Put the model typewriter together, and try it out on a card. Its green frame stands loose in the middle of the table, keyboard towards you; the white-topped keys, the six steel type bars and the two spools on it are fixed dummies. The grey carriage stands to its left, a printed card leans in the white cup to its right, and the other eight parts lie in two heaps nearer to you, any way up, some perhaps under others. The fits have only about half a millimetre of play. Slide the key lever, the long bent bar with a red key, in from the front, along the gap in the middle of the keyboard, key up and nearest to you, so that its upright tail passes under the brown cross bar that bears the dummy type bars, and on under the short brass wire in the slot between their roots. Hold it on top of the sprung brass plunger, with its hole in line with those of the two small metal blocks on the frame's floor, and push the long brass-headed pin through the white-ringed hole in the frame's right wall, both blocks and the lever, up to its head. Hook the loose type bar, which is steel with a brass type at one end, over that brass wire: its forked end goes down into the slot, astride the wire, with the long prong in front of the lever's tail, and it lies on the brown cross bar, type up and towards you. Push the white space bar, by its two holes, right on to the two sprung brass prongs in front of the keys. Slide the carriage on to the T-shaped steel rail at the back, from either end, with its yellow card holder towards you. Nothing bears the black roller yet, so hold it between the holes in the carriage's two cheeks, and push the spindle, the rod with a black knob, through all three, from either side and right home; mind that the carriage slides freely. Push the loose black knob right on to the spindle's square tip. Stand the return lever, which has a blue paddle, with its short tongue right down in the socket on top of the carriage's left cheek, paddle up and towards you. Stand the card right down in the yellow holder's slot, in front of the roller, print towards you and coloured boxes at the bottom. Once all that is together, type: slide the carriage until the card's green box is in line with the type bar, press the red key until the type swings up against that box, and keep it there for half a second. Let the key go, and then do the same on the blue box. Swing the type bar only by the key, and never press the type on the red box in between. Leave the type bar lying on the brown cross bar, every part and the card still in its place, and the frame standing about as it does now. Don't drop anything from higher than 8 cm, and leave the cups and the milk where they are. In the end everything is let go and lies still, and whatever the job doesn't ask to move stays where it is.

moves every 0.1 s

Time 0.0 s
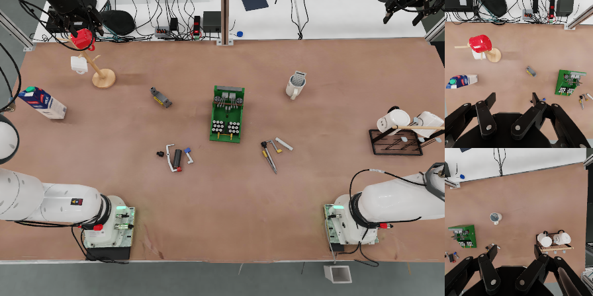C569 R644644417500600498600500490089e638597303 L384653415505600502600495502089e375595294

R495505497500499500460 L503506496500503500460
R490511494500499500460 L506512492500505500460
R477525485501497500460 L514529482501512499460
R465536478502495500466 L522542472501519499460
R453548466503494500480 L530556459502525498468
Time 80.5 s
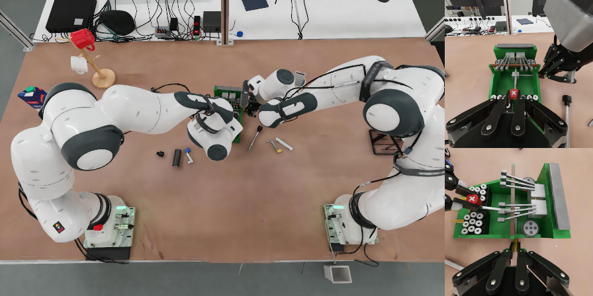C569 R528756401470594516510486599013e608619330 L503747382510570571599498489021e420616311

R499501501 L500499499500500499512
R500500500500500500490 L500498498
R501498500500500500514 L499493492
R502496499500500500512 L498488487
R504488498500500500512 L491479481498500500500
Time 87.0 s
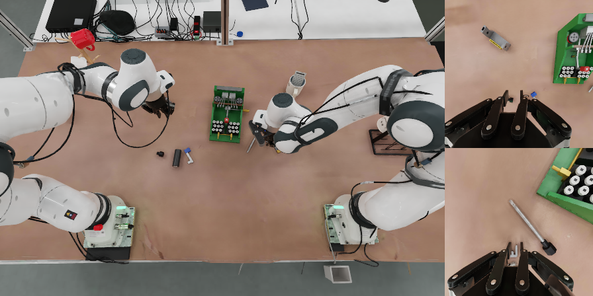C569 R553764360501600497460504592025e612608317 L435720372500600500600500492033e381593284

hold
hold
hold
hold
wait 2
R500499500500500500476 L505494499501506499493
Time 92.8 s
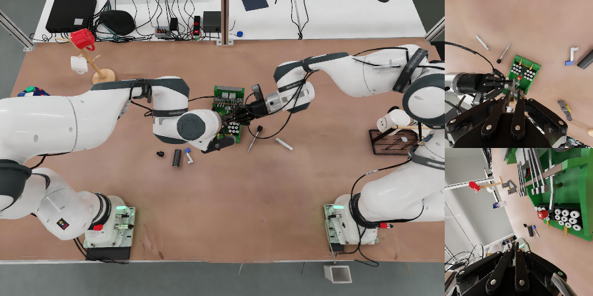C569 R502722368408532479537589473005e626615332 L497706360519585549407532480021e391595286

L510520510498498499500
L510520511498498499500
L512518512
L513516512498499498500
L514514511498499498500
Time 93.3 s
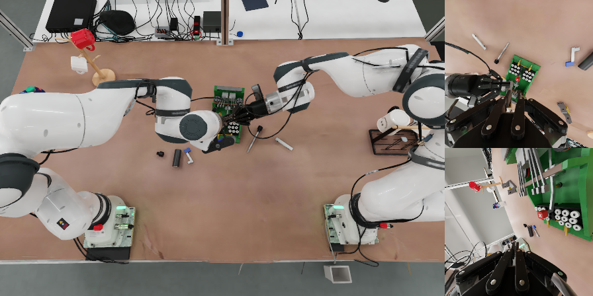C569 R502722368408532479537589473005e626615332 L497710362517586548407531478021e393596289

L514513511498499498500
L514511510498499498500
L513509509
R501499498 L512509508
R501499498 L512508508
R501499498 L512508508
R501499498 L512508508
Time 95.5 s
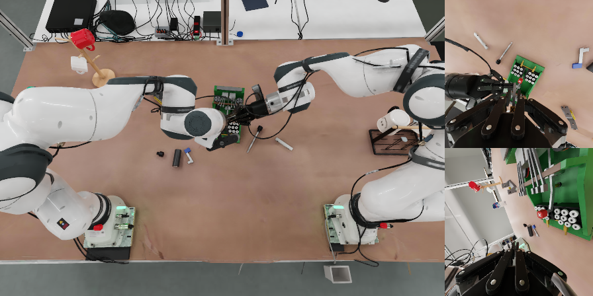C569 R502722368408532479537589473005e626614332 L500713364519586547408532477021e396597293

hold
hold
L501501501500500500479
L501501500500500500479
L501501500500500499481
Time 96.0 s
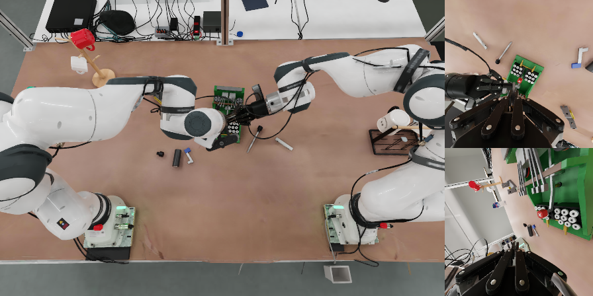C569 R502722368408532479537589473005e626614332 L500713364518586547408532477010e396597293

L501501500500500500490
L501501500500500500490
L501501501500500500490
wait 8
L501501501500500500516
L501501501500500500516
L501501501500500500516
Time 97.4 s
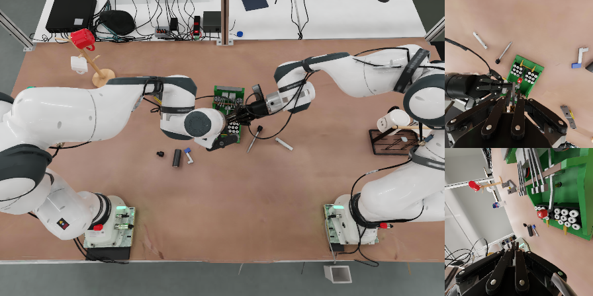C569 R502722368408532479537589473005e626614332 L500713364518586547408532477020e396597293

L501501500500500500505
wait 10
L501499501
L500496499
L499493497
L497487493
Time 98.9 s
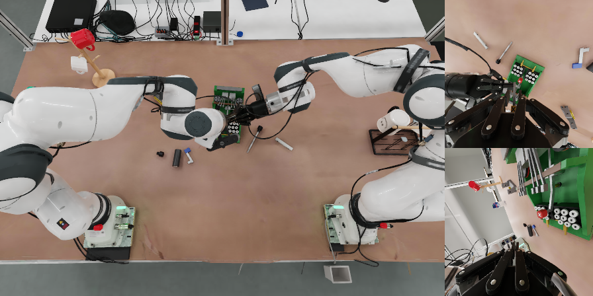C569 R502722368408533479537589473005e626614332 L500713364519586547408532477026e396597293

L495482490
L493477487
L490474485
L489476485
L488480486
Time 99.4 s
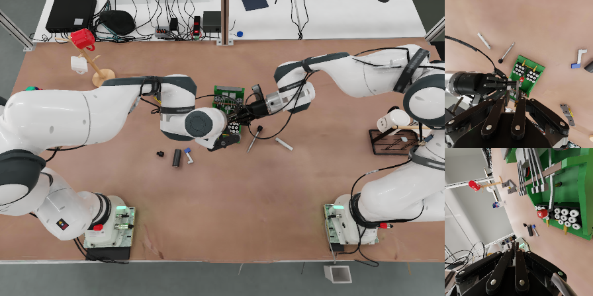C569 R502722368408532479537589473005e626614332 L501708363519586548409533476026e395596290

L488485488
L489489489
L489492490
L490494490
L490494490
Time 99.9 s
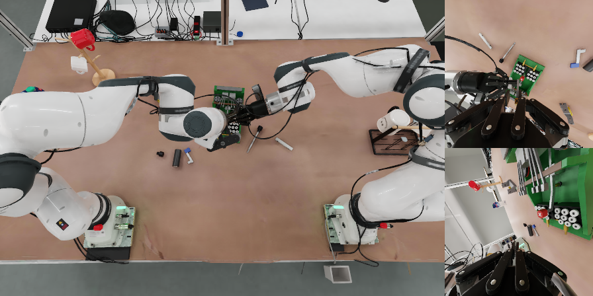C569 R502722368408532479537589473005e626614332 L501706362519586548409533476026e393596288

L490494490
L490494492
L491495495
L493498498
L497500501
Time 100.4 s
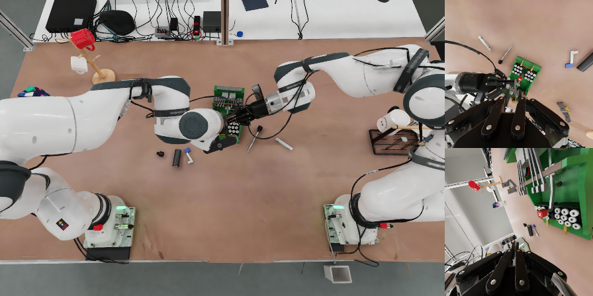C569 R502722368408532479537589473005e626614332 L498704359518586547408532477026e391595285

L500502502
L502503503
L503502502
L504502501
L504502501
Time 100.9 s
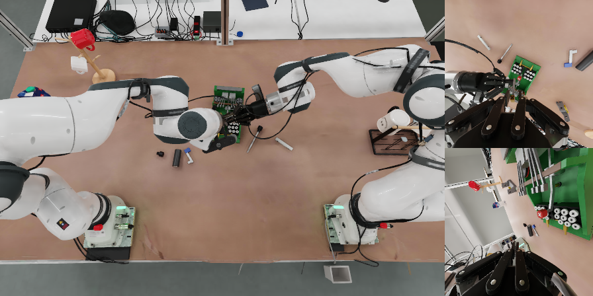C569 R502722368408532479537589473005e626614332 L497704360518586547408532477026e390595285

L504502501
L504502501
L504502501
L504502501
L504502501
L504501501
L504501501
L503500501
hold
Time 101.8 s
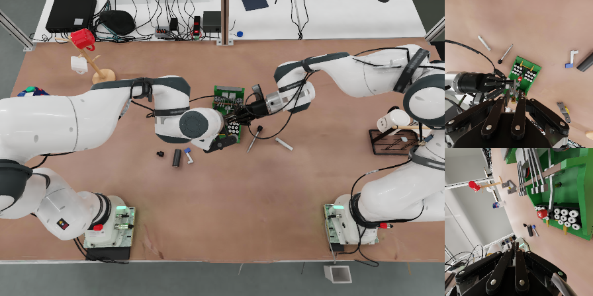C569 R502722368408533479538589473005e626614332 L498705360518586547408532477026e391595286

hold
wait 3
L499492500
L499485500
L498473499
L495464499501501500500
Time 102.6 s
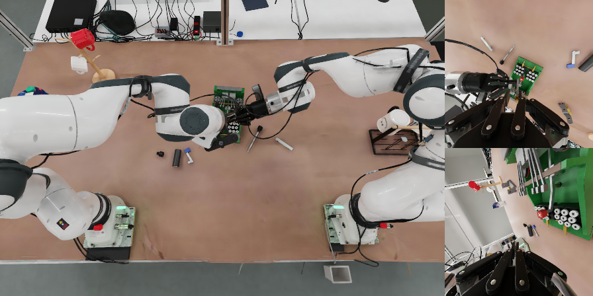C569 R502722368408533479538589473005e626614332 L500702360520587545408533477026e391595286

L492474498
L488488497
L487510495
L487526495
L489525496
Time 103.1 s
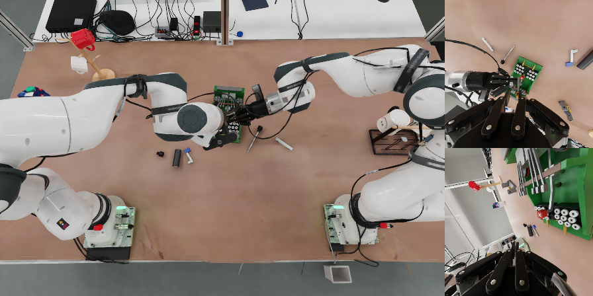C569 R502722368408533479538589473005e626614332 L499701360520587546408532478026e390594284

L493519498
L496511500
L497504501
L497501501503499499500
L497500501503499499500
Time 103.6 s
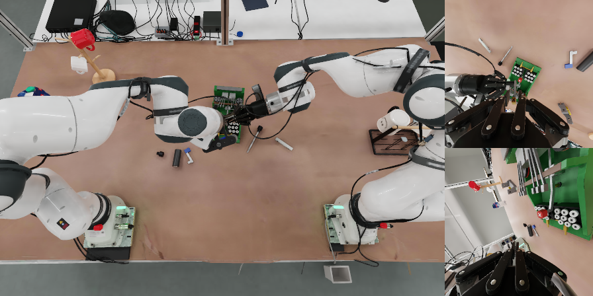C569 R502722368408533479537589473005e626614332 L499705359519587545408532478026e391595286

L497500501503499499500
L496501500
L497501500
L497500500
L498499500
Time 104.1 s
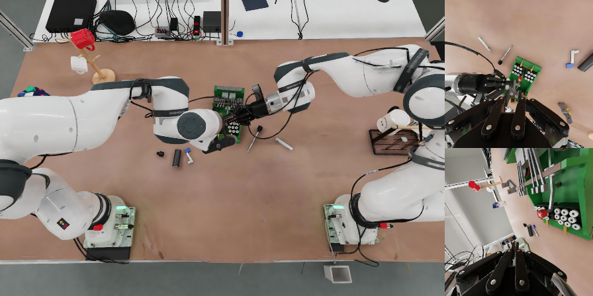C569 R502722368408532479537589473005e626614332 L498706359520586547408533478026e391595286

L498498500
L499498499
L499497499
L499498499
L498498500
L498498500
L498498500
L498498500
L499498500
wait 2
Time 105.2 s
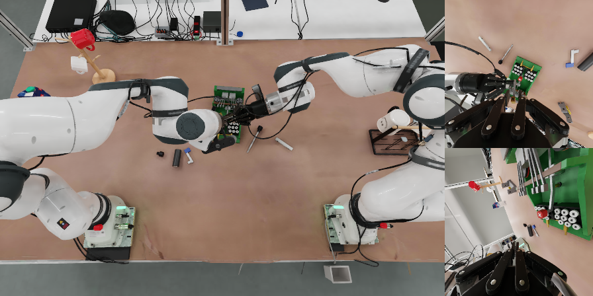C569 R502722368408532479537589473005e626614332 L498705359520586548408533479026e390595285

hold
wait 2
L500502501499500500495
L501504502499500500495
L502508504499500501495
L504511506
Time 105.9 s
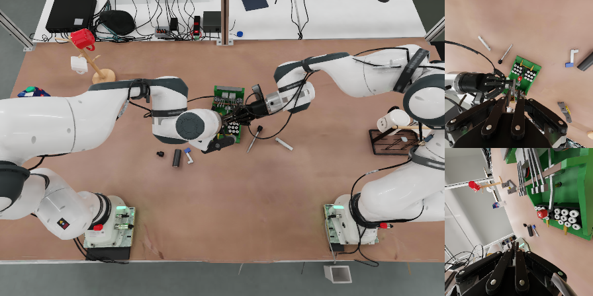C569 R502722368408532479537589473005e626614332 L497705360520586548408533478020e390595285

L506515508
L508519509499499501500
L510519509
L511519510
L513517512
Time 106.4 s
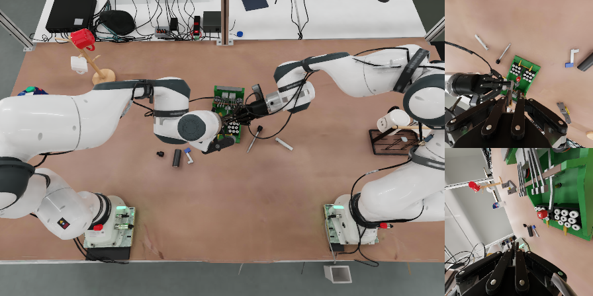C569 R502722368408533479538589473005e626614332 L497708361518586548408532478020e392595287

L513516513
L514514512
L513513511
L513513511
L513511510
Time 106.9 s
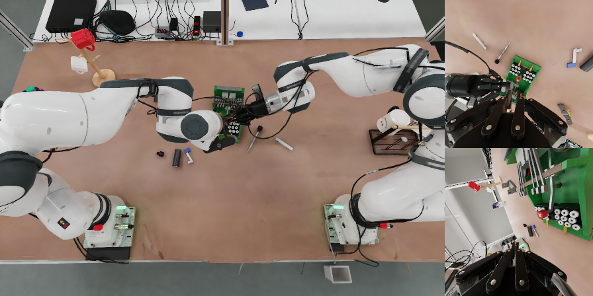C569 R502722368408533479538589473005e626614332 L498711362518586548408532477020e394596290

L512510509
L511509509
L511509509
L511508509
L511508509
L510508508
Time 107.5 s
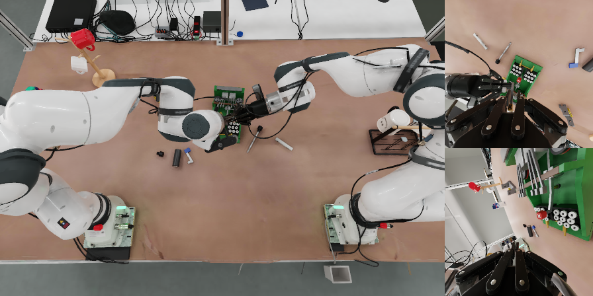C569 R503722369408533480538588473005e627614332 L499712363518586548408532477020e395596291

R499499498 L507507507
R496497495 L505506504
R494496493 L503504502
R493495492 L502503501
R493494492 L502503501499500500480
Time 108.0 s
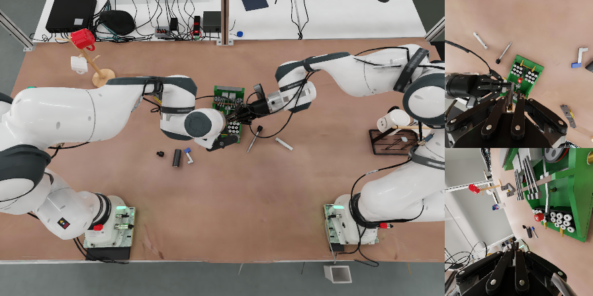C569 R504723370408533480538588472005e627615332 L500713364518586547408532477020e396597292

R493494492 L502503501499500500480
R493494492 L502503501499500500481
R495495494 L496506501
R496496494 L496506501
R496496494 L495506501
R496496494 L495506501
R496496494 L495506501
R496496494 L495506501
R496496494 L496506501
R496496494 L495506501
R496496494 L495506501
R496496494 L496506501
R496496494 L496506501
R496496494 L495506501
R496496494 L495506501
R496496494 L495506501
R496496494 L495506501
R496496494 L495506501
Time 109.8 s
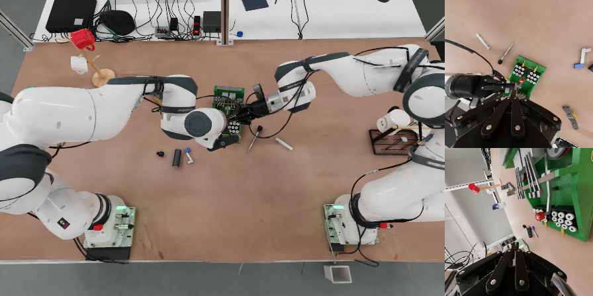C569 R503723369408533480538588472005e627615332 L502712364520586547408533478000e396597293

R496496494 L495506501499499502526
R496496494 L496506501499499502526
R496496494 L495505501499499502524
R497497495 L493506502499498502510
R499498497 L490508503499498503500
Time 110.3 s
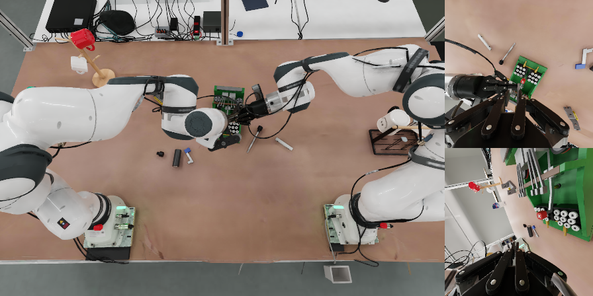C569 R502722369408533479538589473005e626615332 L503711364521586547409534478026e396597293

R500498498 L491508502499498503500
R504503503 L495504499
R507504506 L498500498
R507505507 L500496497
R507504507 L501496496
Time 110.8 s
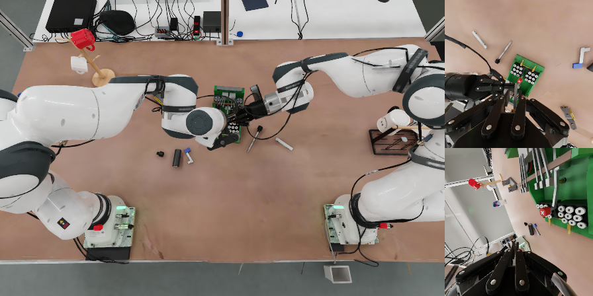C569 R501721367408531478537589473005e626615332 L500714365518587547408532476026e397598294

R506504506 L501496496
R504502503 L500497495
R502501501 L499498496
L498498497
L498497498
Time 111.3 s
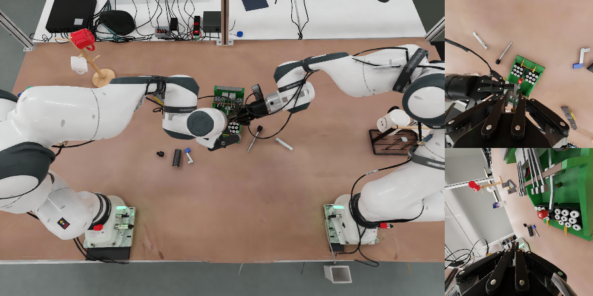C569 R502722368408532479537589473005e626615332 L501714365518587547408532477026e397598294

L497494497
L496491495
L495485492
L493481489
L491480488
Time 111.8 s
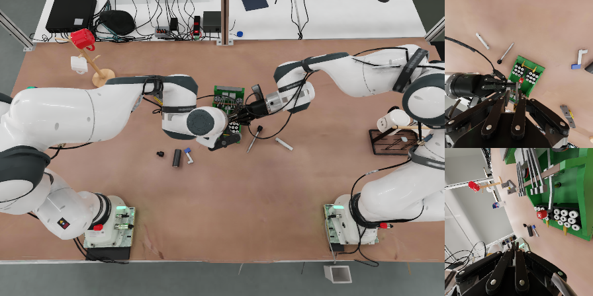C569 R502722368408532479537589473005e626615332 L502710363518587546408532476026e396597292

L490480487
L489484489
L490489491
L491494493
L493499495
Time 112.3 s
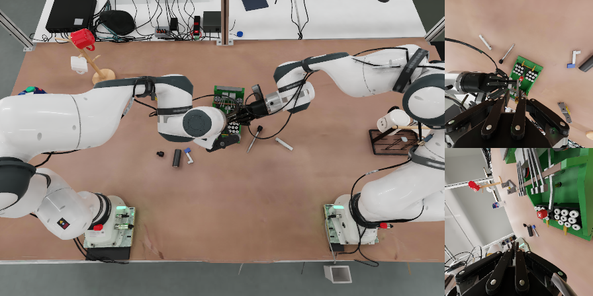C569 R502722368408532479537589473005e626615332 L500705361518586547408532476026e392595287

L494501497
L495502497
L495501498
L496501498
L496500498
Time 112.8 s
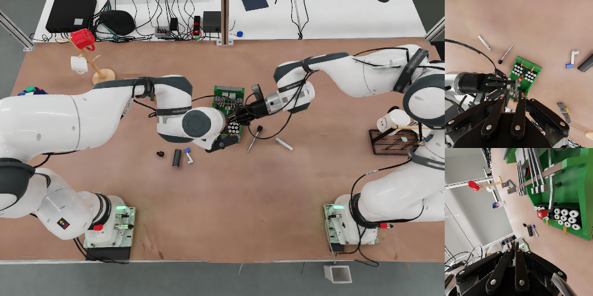C569 R502722368408533479538589473005e626614332 L499705360517587547408531476026e392595287

L497499499
L498499499
hold
hold
hold
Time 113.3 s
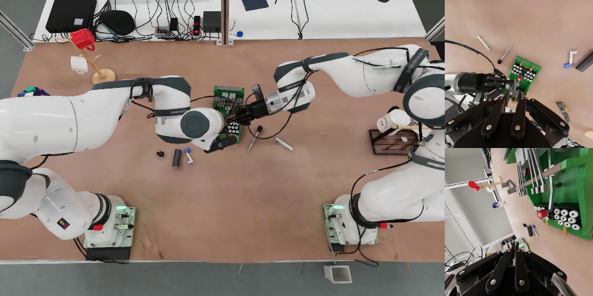C569 R502722368408533479538589473005e626614332 L498705360517587547408531476026e391595286

hold
L502500501
L502500501
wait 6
L501494500
L501486500
L500474500501501499500
L498464501
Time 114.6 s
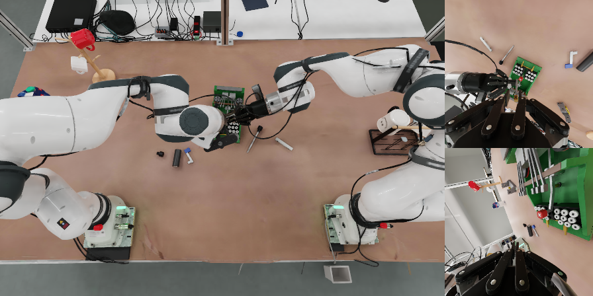C569 R502722368408533479538589473005e626614332 L499702359519587546408532477026e390595285

L496475500
L493491500
L493514499501500501500
L493531498
L496529499
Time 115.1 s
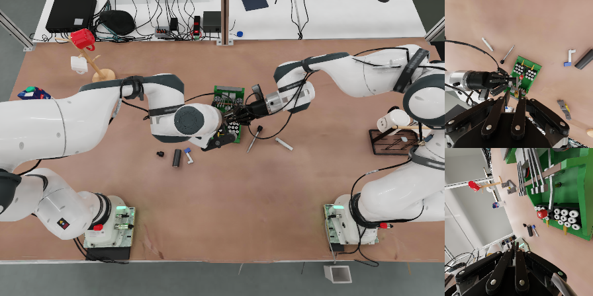C569 R502722368408533479538589473005e626614332 L498699359520586546408533478026e388594282

L499523502
L502514504
L503508506
L503505506
L503504506
L503504505
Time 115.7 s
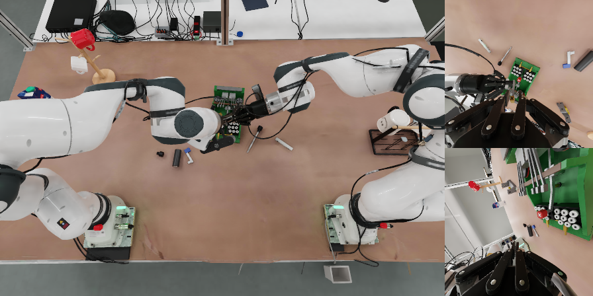C569 R502722368408533479538589473005e626614332 L497704358520587545408532479026e389594284

L503504505
L503504505
L503504504
L503502503
L503500502
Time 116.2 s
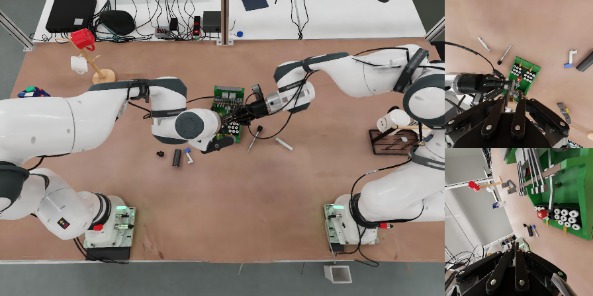C569 R502722368408533479538589473005e626614332 L497705359520586547408533478026e390595285

L503498501
L502498500
L501498499
hold
hold
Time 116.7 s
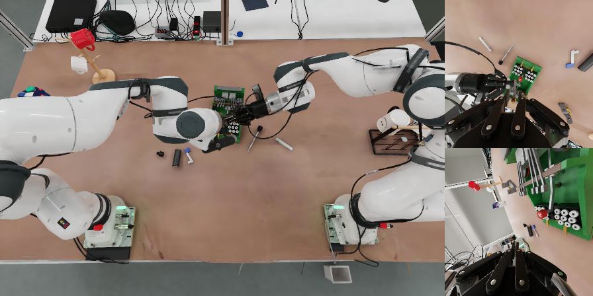C569 R502722368408533479538589473005e626614332 L498705359520586547408533478026e390595285

hold
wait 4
L499502501501500501495
L500503501501500501495
L502506503500500500495
L504510505
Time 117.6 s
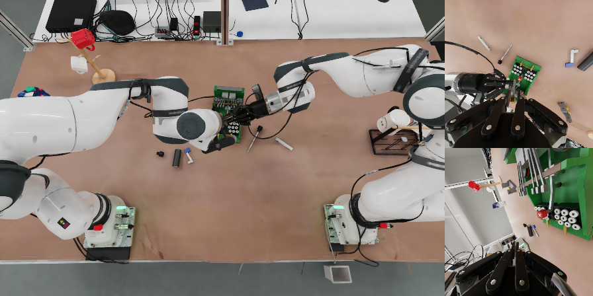C569 R502722368408533479538589473005e626614332 L498705360519586547408533478021e391595286

L505514508499499500500
L507516509
L508514509
L507513509
L507511508
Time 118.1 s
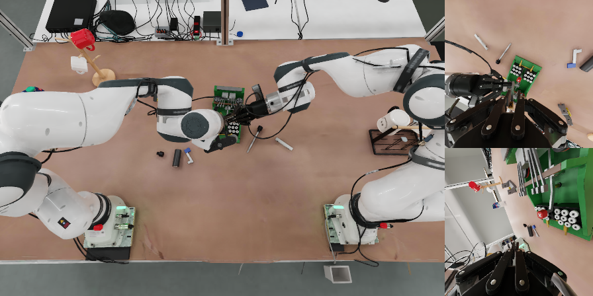C569 R502722368408532479537589473005e626614332 L498710362518586547408532477021e393596289

L507509507
L507507506
L506507506
L506507506500500499500
L505506505
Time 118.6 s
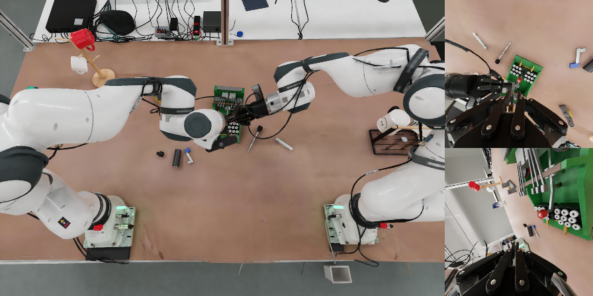C569 R502722368408532479537589473005e626614332 L499712363517586547408532477021e395597292

L505505504
L504503503
L503502503
L503501502
L502501502
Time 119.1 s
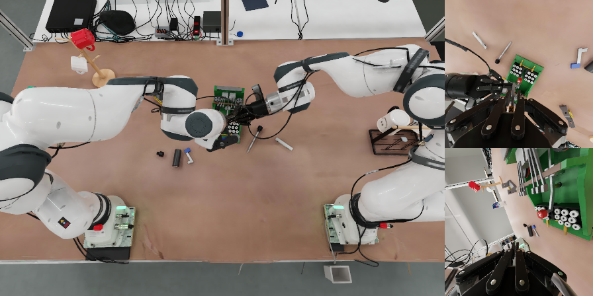C569 R502722368408532479537589473005e626614332 L500713364517586548408532476021e396597293

L503501502
L503501500
L503501499
L502501498
L501500498
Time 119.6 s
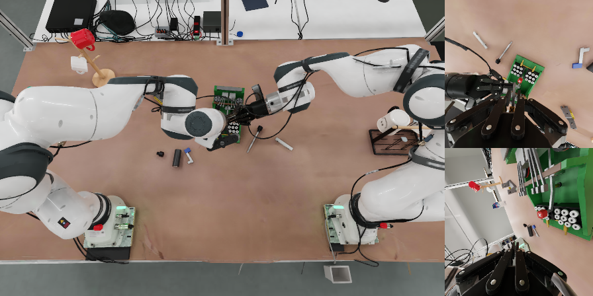C569 R502722368408532479537589473005e626614332 L500713365518586547408532477021e396598293

hold
hold
hold
L499499500500500500479
L499499500500500500479
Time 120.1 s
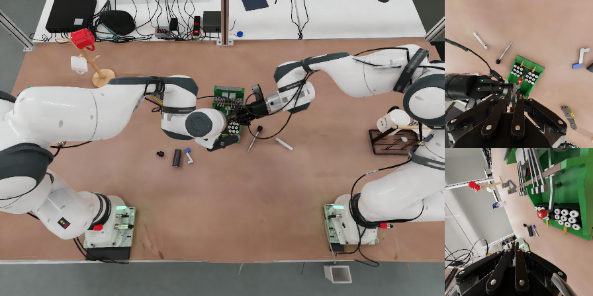C569 R502722368408532479537589473005e626614332 L501713364518586547408532477019e396598293

L499499500500500500481
L499499500500500500490
L499499500500500500490
L499499500500500500490
hold
L499500500500500501494
